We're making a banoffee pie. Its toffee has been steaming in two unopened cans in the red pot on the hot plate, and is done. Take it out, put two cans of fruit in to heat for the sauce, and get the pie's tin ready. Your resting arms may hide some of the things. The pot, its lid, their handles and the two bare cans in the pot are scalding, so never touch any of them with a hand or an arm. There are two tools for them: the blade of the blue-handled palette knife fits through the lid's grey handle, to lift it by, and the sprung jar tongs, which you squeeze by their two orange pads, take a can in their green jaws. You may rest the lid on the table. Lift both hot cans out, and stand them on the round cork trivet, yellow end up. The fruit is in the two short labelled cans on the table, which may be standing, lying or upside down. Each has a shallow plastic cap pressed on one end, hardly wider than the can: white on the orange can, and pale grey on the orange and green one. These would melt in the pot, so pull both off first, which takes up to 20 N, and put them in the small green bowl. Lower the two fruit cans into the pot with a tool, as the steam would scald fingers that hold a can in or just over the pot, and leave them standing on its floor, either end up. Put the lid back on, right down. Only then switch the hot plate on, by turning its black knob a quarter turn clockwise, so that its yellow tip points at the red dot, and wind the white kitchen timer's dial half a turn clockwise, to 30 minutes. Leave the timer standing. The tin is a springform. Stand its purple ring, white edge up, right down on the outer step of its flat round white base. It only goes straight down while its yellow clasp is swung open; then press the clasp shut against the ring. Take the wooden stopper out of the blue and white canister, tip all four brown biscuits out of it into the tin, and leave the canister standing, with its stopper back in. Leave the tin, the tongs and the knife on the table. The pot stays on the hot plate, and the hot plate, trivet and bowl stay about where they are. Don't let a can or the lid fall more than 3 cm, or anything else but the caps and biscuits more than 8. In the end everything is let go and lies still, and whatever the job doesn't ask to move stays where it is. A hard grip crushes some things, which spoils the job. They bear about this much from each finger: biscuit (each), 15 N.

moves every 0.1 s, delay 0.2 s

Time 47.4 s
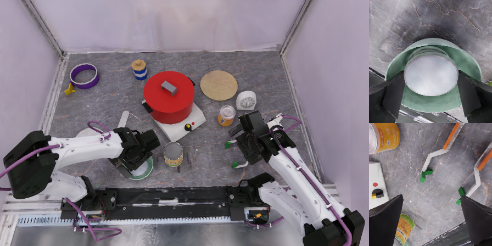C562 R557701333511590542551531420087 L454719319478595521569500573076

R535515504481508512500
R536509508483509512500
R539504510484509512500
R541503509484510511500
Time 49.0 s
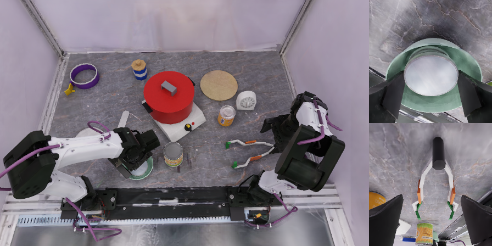C562 R585709338496600500517501401087 L453719319478595521569500573076

hold
hold
hold
L500499500500500500514
L500500500500500500509
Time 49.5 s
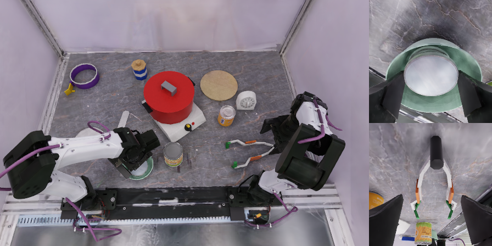C562 R585709338495600499517500402087 L453719319478595521569500573076

L500500500500500500508
hold
hold
hold
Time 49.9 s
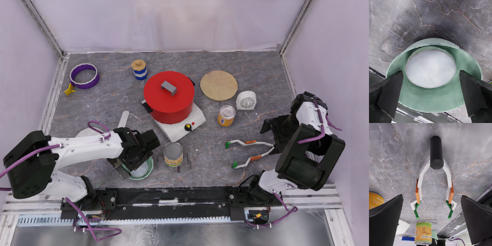C562 R585709338495600499517500402087 L453719319478595521569500573085

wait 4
L497489498500500502500
L494479496499500503500
L494462500501503503500
L498447506504505501500
L496450516509512500500
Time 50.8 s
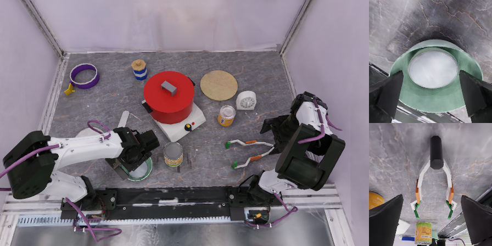C562 R585709338495600499517500402087 L452718318475595519569504572084

L490460522513518502500
L482477525516523505500
L482486528518524506500
L482493529519525507500
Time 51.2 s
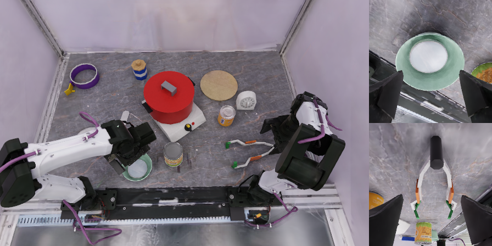C562 R585709338495600499517500402087 L451704322480594529576497564084

L484497531520526507500
L486496533520526506460
L488495535521526505460
L490493536522526504472
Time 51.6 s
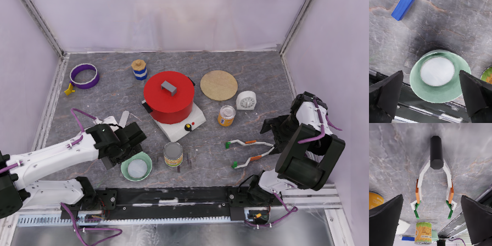C562 R585709338495600499517500402087 L444704325482589542588496548079

L491493536522527504500
L493492536522527504500
L494490536523527504500
L496489535522528503500
